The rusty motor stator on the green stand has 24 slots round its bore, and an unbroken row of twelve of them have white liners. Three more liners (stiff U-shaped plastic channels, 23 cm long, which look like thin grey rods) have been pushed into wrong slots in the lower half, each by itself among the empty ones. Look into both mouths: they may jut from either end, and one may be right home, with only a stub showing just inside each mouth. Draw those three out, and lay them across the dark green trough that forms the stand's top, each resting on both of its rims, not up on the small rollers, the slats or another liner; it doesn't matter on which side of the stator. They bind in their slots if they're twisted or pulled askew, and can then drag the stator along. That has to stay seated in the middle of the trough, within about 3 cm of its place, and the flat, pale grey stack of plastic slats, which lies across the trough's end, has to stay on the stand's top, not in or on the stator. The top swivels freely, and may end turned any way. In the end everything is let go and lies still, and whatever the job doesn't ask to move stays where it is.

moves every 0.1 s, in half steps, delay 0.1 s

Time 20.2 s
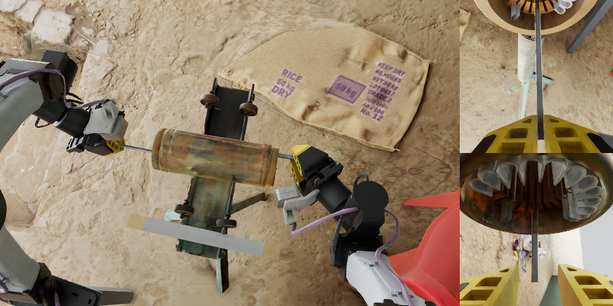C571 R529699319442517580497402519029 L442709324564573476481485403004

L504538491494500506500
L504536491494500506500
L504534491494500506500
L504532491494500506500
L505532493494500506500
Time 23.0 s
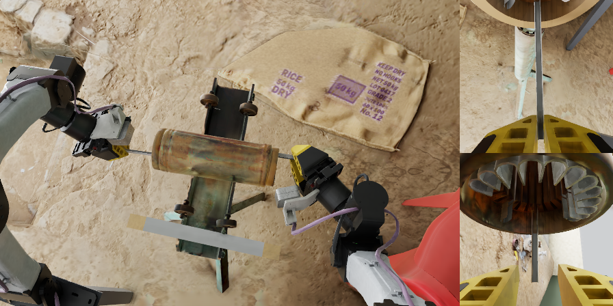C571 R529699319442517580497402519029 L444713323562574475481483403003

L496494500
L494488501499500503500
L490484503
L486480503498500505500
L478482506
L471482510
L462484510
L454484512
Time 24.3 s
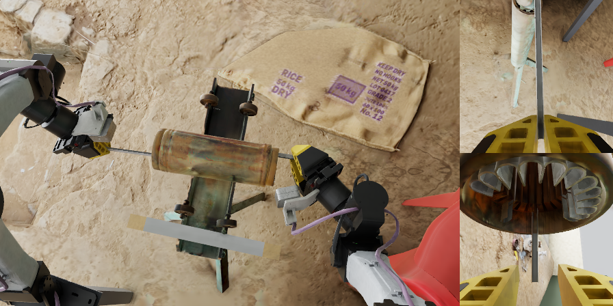C571 R529699319442517580497402519029 L431714324558577473482479404004

L487482510506504499500
L500480509507502496500
L505478509507502496500
L504478507507502496500
L504478507507502496500
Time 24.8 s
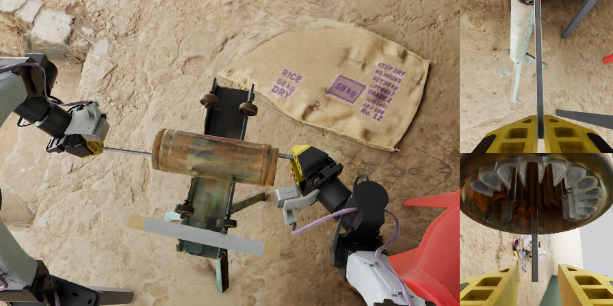C571 R529699319442517580497402519029 L430714325557577473481480404004

L506480506506502494500
L505482504504500495500
L505484502
L505486502
L505488502
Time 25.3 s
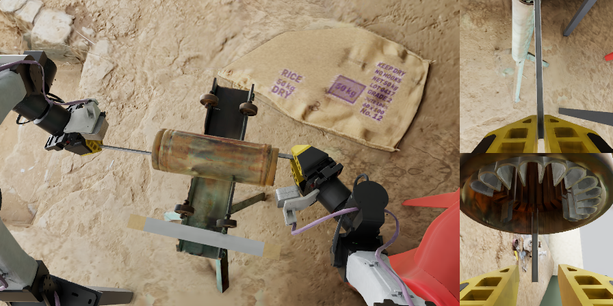C571 R529699319442517580497402519029 L430713325557578473480481404004

L505490502
L504490500
L504490500
L504492500
L504492500
L504496500
L504498500
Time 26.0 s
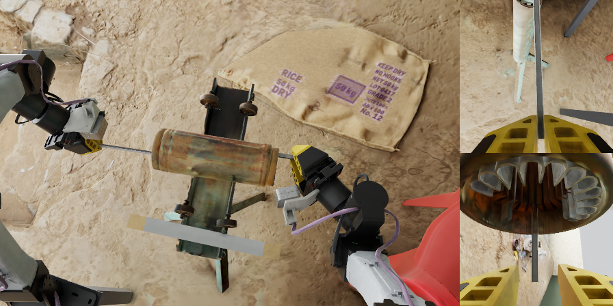C571 R529699319442517580497402519029 L430712325558578474480482404003

L504498500
L504498500
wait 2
R493502499500500500495 L483502503499500503500
R487504501500502500495 L463504507501502506500
R487506501500502500490 L431506511502502515500
R488504500500502500490 L403514516502504524500
R494504501500502500490 L375526518501506527500
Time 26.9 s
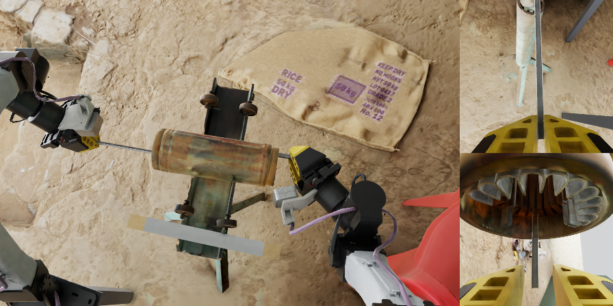C571 R528699319442517580497402518017 L429708326563574476481484403004

R497506499498502501491 L345542523502508531500
R497506499499502503493 L350552518499508531500
R496504500499502503495 L391552511495512524500
R496504500500500500495 L435532516500510521500
R497504499 L462514522505508520500
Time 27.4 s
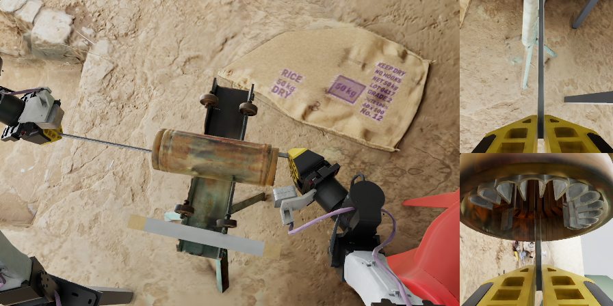C571 R528700319442516580498402519003 L408708332557580481484488402004

R497504499 L475484542512502521500
R497504499 L482462558519496521500
R515502494500502500500 L485446571524492523500
R528502489498504501505 L492442571523488521500
R544500484498506501500 L506456556517490518500
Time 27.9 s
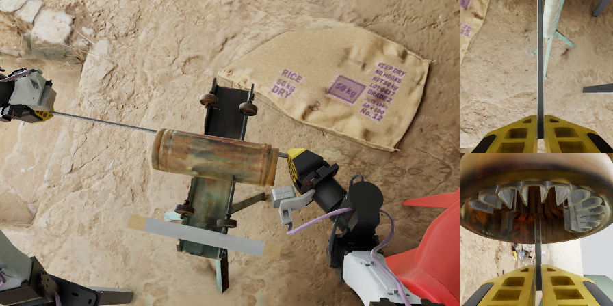C571 R528700318442516580498402518003 L408695344553585498488505401004

R556498482499508498500 L517470546512490516500
R575494478498508497500 L549494525503496514500
R585494475498510497500 L574506518499500514500
R594494475498510497500 L605512515496504514500
R591492474497510495500 L619516516498504513500
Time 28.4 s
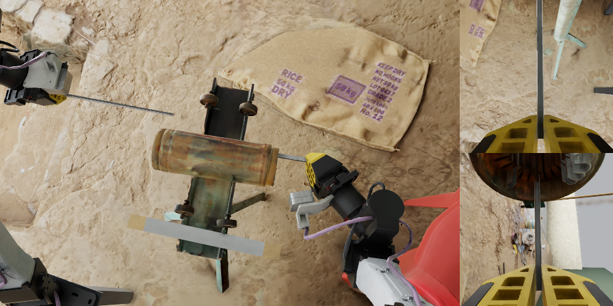C571 R540700316447515583499402517004 L421692345552586496485504401004

R598492475497512495500 L624518520499504514500
R606490472497512495500 L624520524501502513500
R608490471499512494500 L626528523502496512500
R607488470500510496500 L625546519499492514500
R602484473500504496500 L614560519496488514500
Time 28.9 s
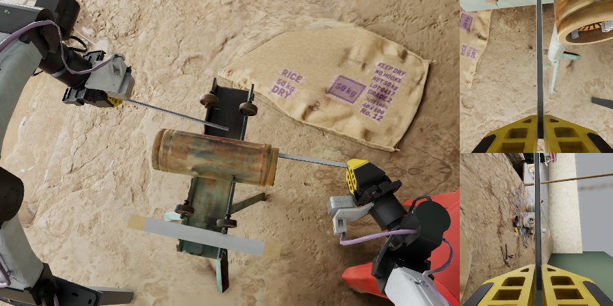C571 R562700312457517589501402519003 L451689341550586489476502403004

R597482477 L601564524499486514500
R580480483502496495500 L570564534501484513500
R560488484501492497500 L547562538505486513500
R530500488497492499500 L528566542507488512500
R510506490497492502500 L519570542508490514500
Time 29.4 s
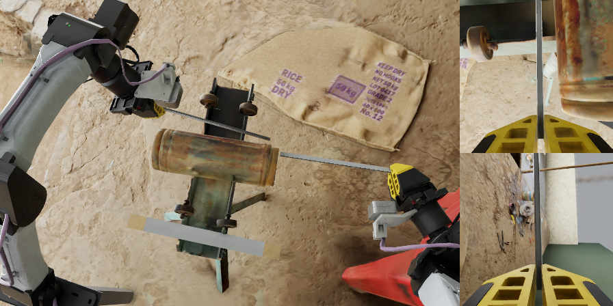C571 R578696310460516590498401517003 L467692338550585487478498402004

R500504491497492502500 L517574539508492514500
R501502493497494502500 L516576537508492514500
R502502495497494502500 L509570536508492514500
R502502495 L504560539510494513500
L500552541511494515514
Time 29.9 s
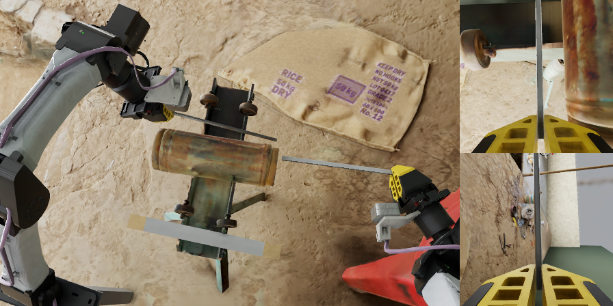C571 R578697309458517589499402518003 L469697337550585487479497402004

R503500498 L499548539511494515512
R503500498 L498550538508494514508
L497550536508494514500
L485532534508496514500
L470506528509498511500
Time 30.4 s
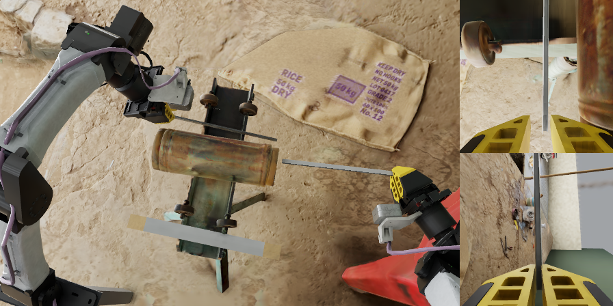C571 R578697308456517588499402519003 L469701340548587488481497402015

L462484519511498503500
L460470511512500498500
L448468502523504485500
L443460493535506473500
L446448482550510458500
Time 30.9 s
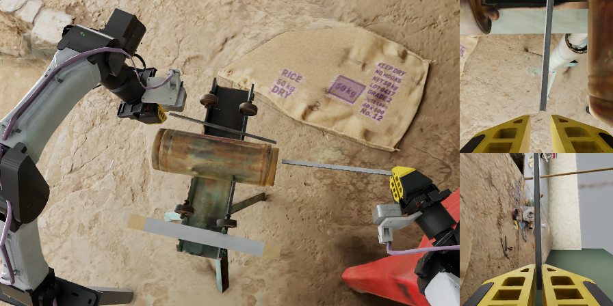C571 R578697308456517588499402519003 L460704337549586491482500402015

L456440488563514444500
L471452482567516439500
L483466478570516440500
L497478470568516441500
L502480467571516442500
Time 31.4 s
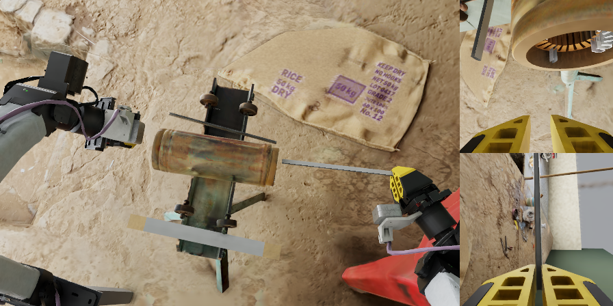C571 R578697308456517588499402519003 L451706325573568508484529406015

L506472483564514450500
L507464496557512459500
L509452516546510472500
L506454519536508482500
L504458519528504489500
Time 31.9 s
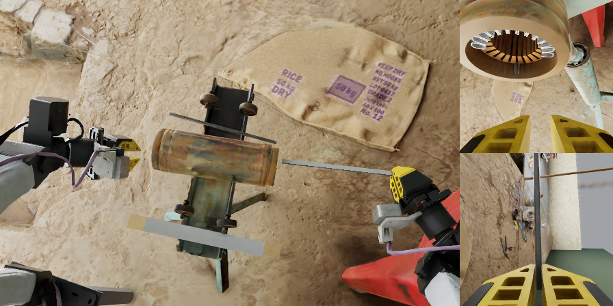C571 R578697308456517588499402519003 L452706321584552516487548413015

L501466513521502493500
L499470510518502495500
L498472505515502494500
L497478504513502495500
L499488503508502498500
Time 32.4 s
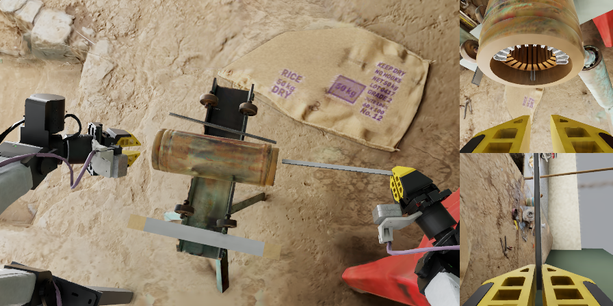C571 R578697309456517588499402518003 L452702323586548519487555418015

hold
hold
hold
R510500501 L514508504
R518498504 L528514505
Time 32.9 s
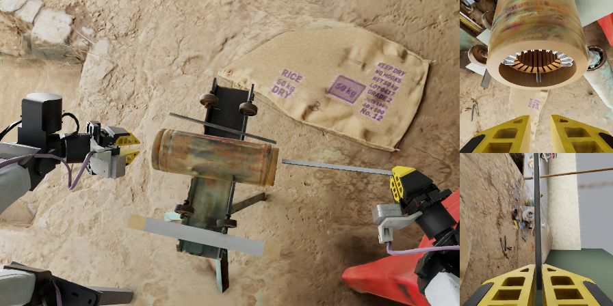C571 R578697309457517589499402518003 L452702323586547519487558419015

R518498508486504503500 L542520509
R509500511473504509500 L549530509494496501500
R500502521453508515500 L539530512493492504500
R496502525438512521500 L528526517493490504500
R485500527429512524500 L521518518496490505500
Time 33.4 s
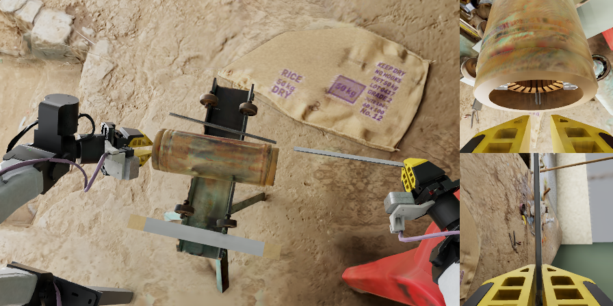C571 R584693316461530587506406534003 L460703323588545518486558420015

R480508521421514526500 L520518514496490505500
R476528507422514528500 L520520512496492505500
R471552493423514530500 L519520510496492505500
R454566484424510529500 L518522508494492506500
R439556486428506527500 L518522508494492506500
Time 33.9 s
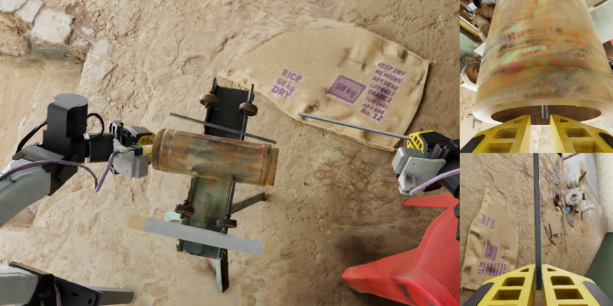C571 R583690322463552577517422561003 L464703324588545519487559420015

R411540488426502528500 L514522508494492506500
R390532488420500529500 L508520509494492506500
R376534483414502530500 L507518508496494505500
R369540475408502531500 L506516506496494505500
R385542464413504529500 L506516506496494505500
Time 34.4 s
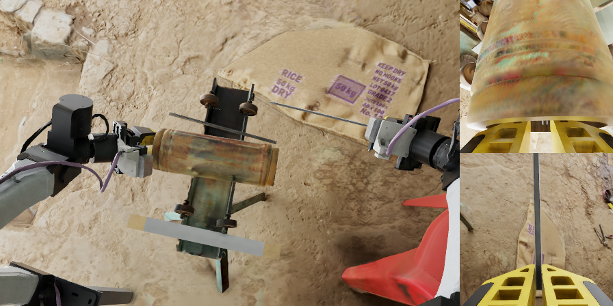C571 R566691328454571553523452585003 L464704324587545519488558419015

R405540457420504525500 L506516506497496504500
R410536454435504518500 L505514504497496504495
R408528460446504514500 L502508503499498503495
R391524470456502511500 L501502502499498503493
R383520483462500510500 L497502502498498501495
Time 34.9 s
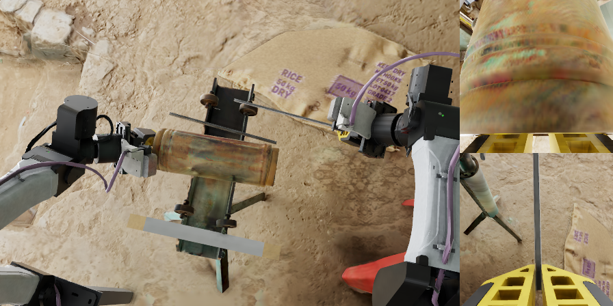C571 R546695328447580529527484595003 L465706324586547520488557418005

R391522490468500509500 L498502501500498500495
R406526489470500508500
R431530484473502506500 L483502503501498502500
R447530484480502505500 L468502504500498504500
R460532481483502503500 L459502505
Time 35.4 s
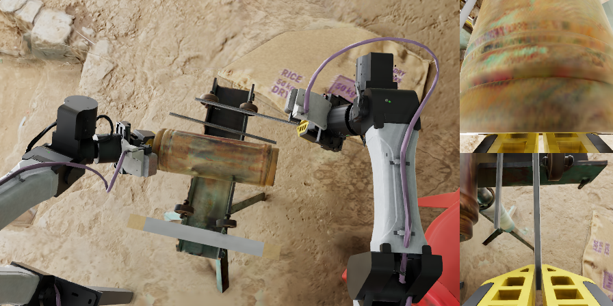C571 R532698330445581522527492596003 L465706324586547520488557418003

R466536485486502503500 L450502505499496507505
R473532485489500501500 L459500505501496506500
R479524487494498501500 L471498502501498506500
R481518487 L482498501501498506514
R482516485 L487496501501498506514
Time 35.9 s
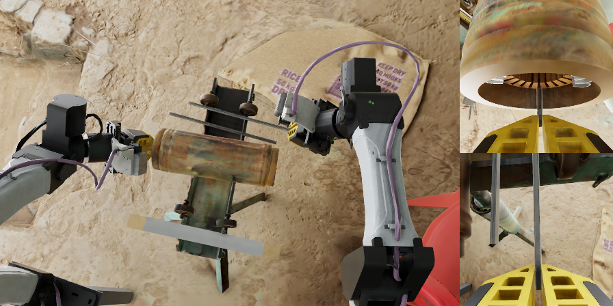C571 R529705330445581519528497596004 L460707325585549521488555418011

R482506485 L494498501502496508509
R483498482 L503496505505496509500
R483492482 L511494508508494509500
R485490481 L517492509508494509500
R485490481 L517488506506496506500
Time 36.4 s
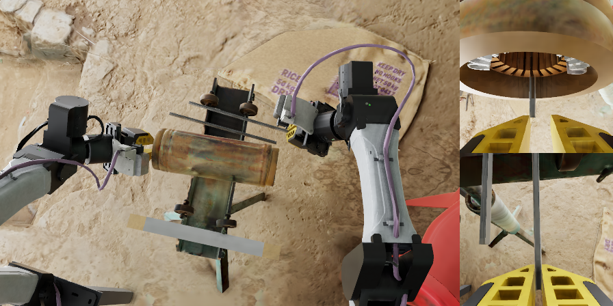C571 R529707331445581519528496596004 L460710326580554524487555417015

R484490479 L512486505
R484490479 L506484503
R486490483 L506484503
R491488489 L506482503
R501490493 L506482503
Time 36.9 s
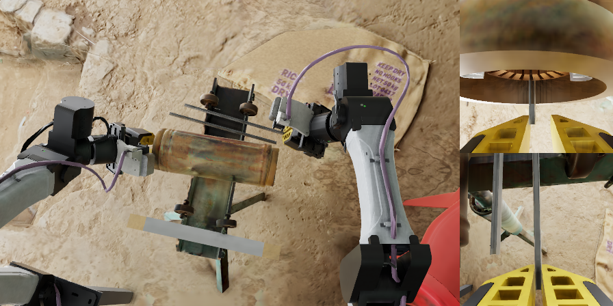C571 R526707329445582517526498596003 L461709326579555525488555417015

R505490497 L504484503
R507492501 L503490501
R505496502
R505500502
hold
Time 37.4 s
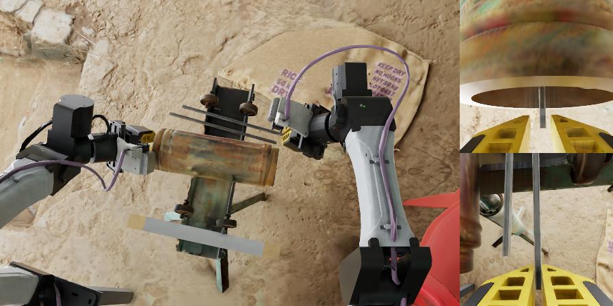C571 R526705328445582517526498596003 L461708326580555526488556418014

hold
R501500502499500498500 L500502500500500500495
R503502501497500495500 L500500500500500500495
R504500503498500492500 L500500500500500500493
R503502505499500489500 L500500500500500500494
R503512505497502490500 L500500500500500500495
R502518503496502493500
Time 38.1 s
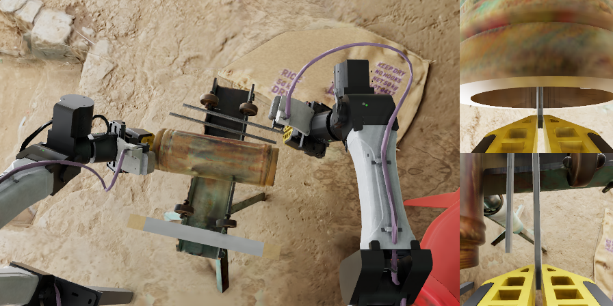C571 R527703328447583518527496596003 L461708326580555526488556418003

R501522502495500496514
R499520503495500496512
R497520504495500496507 L491500500500500500505
R497520504 L483500503501498502500
R511510499 L479500503502498503500
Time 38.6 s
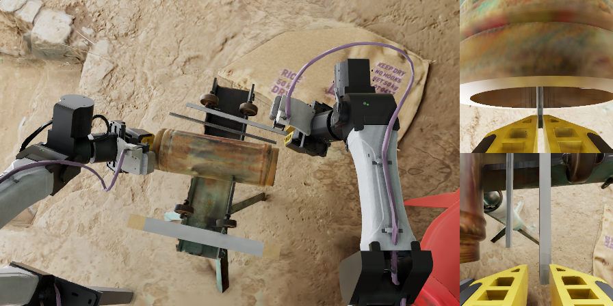C571 R528703328449584518527496596015 L461708326580555525488556418003

R526500492 L474500503503498505500
R545476482503498501500 L479500503
R557456470511494499500 L483502503
R573436450525490500500 L488502502502500503514
R577404436541482500500 L488502502501500502513
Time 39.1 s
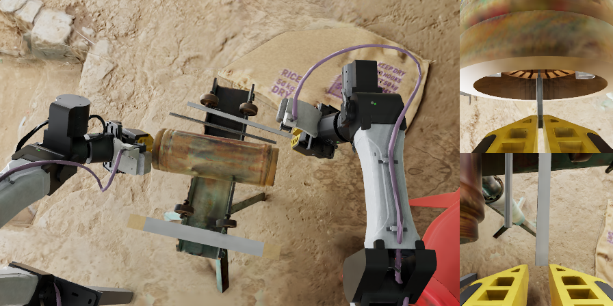C571 R535704324450585515527499596015 L459708326579556526488556418007

R559392446548480500500 L497502502503500501509
R541398468550480499500 L506500503503502498500
R517436490538484502500 L516500500
R500472496520486503500 L521500500502504495500
R494488501512490505500 L519502501
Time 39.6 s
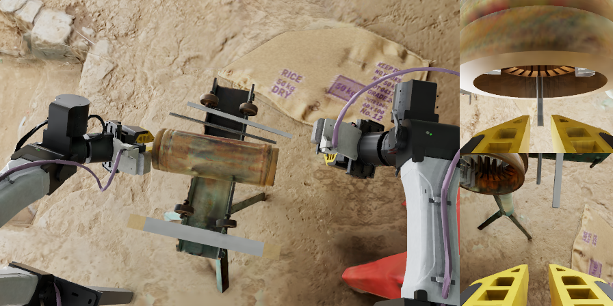C571 R544690316450582528520480596015 L460707326579555526487556418015

R497488502509494504500 L513504502
R497488502509496504500 L507508501
R497490499507496505500 L507508501
R497488499506496503500 L506510499
R497486499506498503500 L506510499
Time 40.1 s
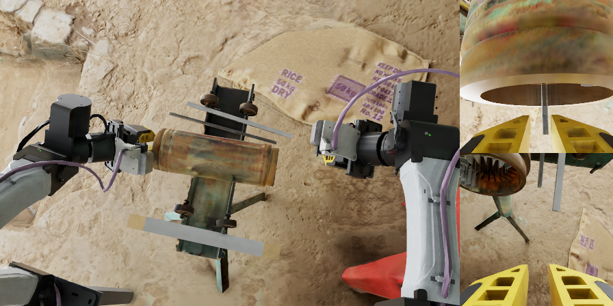C571 R543691316448581528517478596015 L461707326580554526488557419015

R497486499 L504510500
R499488498 L503508498
R502490499 L503504496
R502494499 L503500496
L500502496
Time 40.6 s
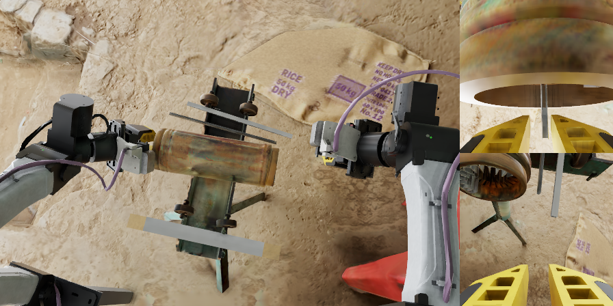C571 R543689316447579530517476595015 L461708327580554526488557418015

hold
hold
hold
hold
hold
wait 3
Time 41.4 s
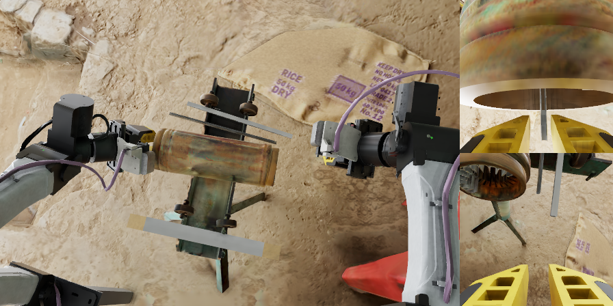C571 R543689316447579530517476595015 L461708326580554525488556418015

hold
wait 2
L499502498500500500495
L501502497500500500495
L501502497500500500493
L500498500503500501494
